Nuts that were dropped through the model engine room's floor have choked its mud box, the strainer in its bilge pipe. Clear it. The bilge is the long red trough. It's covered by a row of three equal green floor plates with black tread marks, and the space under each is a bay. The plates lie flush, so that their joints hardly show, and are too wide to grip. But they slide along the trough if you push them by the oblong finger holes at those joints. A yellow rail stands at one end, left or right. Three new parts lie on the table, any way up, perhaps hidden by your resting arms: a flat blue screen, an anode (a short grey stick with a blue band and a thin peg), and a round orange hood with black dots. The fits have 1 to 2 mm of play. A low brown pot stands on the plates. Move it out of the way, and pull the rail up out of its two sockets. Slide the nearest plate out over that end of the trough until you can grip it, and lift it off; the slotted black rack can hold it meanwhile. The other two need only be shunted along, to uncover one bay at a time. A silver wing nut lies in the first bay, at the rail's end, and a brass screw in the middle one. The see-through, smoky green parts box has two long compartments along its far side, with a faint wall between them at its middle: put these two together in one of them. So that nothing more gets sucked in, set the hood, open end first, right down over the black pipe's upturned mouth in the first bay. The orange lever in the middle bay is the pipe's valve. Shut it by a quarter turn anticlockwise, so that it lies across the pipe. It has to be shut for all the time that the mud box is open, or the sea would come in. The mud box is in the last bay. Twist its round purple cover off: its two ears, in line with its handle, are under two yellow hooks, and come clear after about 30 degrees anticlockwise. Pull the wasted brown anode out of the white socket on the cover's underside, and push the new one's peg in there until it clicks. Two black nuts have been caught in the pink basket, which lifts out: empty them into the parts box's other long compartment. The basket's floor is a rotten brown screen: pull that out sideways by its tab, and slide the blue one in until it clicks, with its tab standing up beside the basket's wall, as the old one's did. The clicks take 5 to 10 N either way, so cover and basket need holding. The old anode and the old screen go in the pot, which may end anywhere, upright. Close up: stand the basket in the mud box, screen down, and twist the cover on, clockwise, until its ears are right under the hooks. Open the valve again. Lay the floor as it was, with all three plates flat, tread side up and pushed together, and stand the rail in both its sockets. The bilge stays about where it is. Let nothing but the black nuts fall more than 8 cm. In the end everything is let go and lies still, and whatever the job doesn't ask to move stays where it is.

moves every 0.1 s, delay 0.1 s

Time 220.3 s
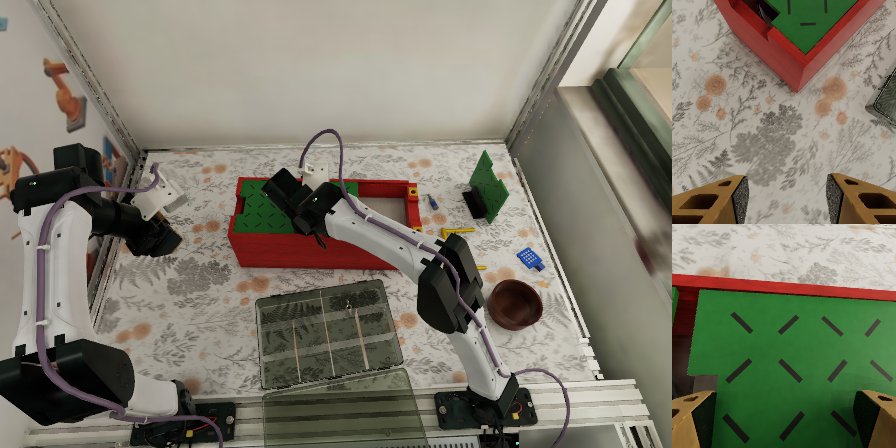C557 R498680388513569571599484498070 L424659353536587534568500427041

R550504493495500498500
R548504493496500498500
R543503493497499498500
R536503494497499498500
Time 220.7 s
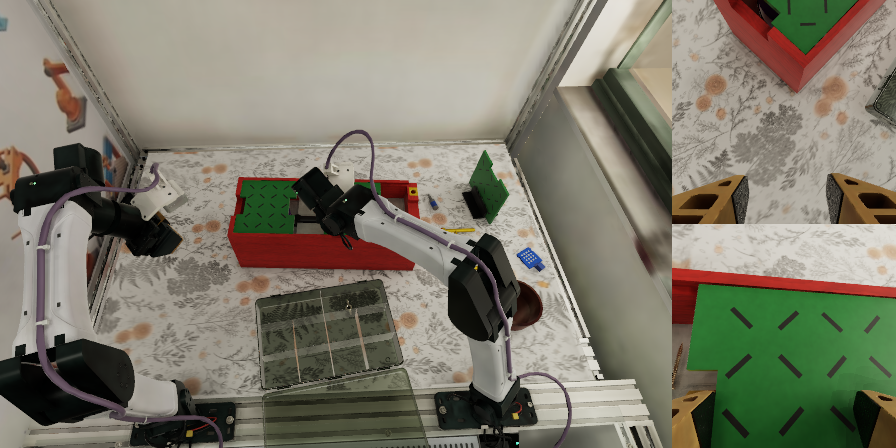C557 R510680387514570570599484496070 L424659353536587534568500427041

R530503494497499498500
R526503494497499498500
R524503494497500498500
R522503494497500498500
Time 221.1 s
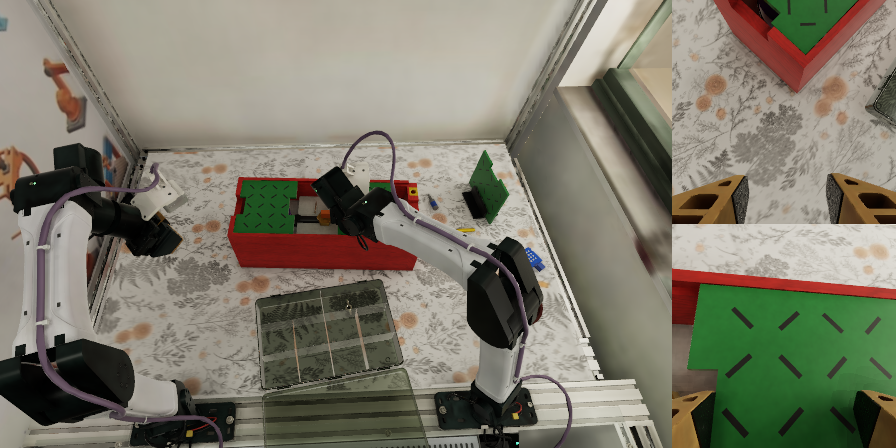C557 R518680387513570570599484498070 L424659353536587534568500427041

R521503494496500498500
R520503494496500498500
R521503493496501498500
R521502493497501498500
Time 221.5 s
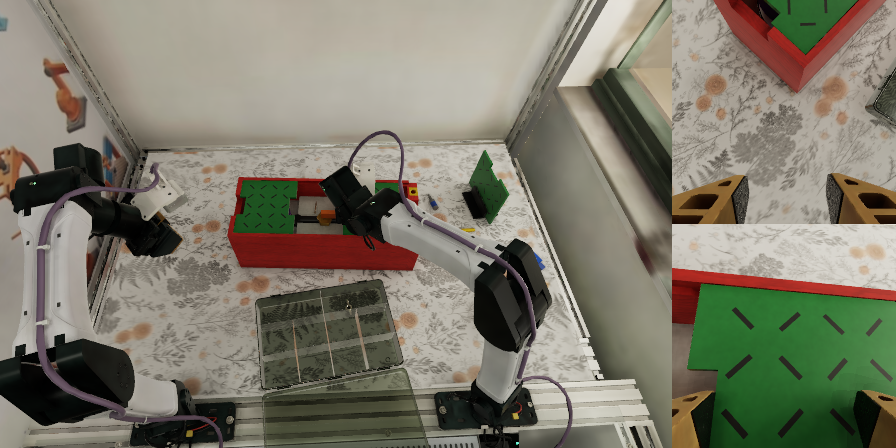C557 R520680388512570570599484499070 L424659353536587534568500427041

R520503493497502498500
R517503493497502498500
R515503493497501498500
R514503493497501498500
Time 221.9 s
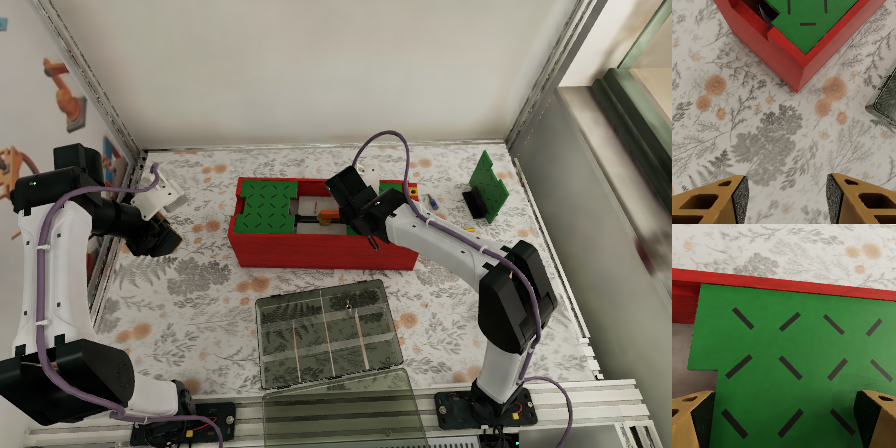C557 R522680388512570570599484499070 L424659353536587534568500427041

R514502493497501498500
R514502494497502498500
R514503493497502498500
R514503494497502498500
R514502494497502498500
R514503493497502498500
R514503493497502498500
R514502494497502498500
R514503493497502498500
R514502493497502498500
R514502493497502498500
R514503494497502498500
R514503493497502498500
R514503493497502498500
R514502493497502498500
R514502494497502498500
R518503492496502497500
R521504490495503496500
R524504489494503496500
